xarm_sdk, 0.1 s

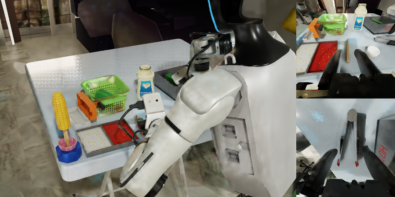R 248 -245 38, -6 -5 -100, 79 -61 -2, 70. L 275 -7 52, 79 -49 -37, -53 -85 1, 25. Camera -261 594 571, 58 -66 -48, -75 -66 0
right.set_servo_cartesian([248.3, -244.8, 38.0, -179.1, 4.5, 52.5])
right.set_gripper_position(758)
left.set_servo_cartesian([275.1, -7.2, 52.3, 178.8, -68.2, -30.5])
left.set_gripper_position(274)

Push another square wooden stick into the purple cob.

right.set_servo_cartesian([248.8, -244.3, 15.7, -179.3, 3.9, 52.3])
right.set_gripper_position(767)
left.set_gripper_position(270)
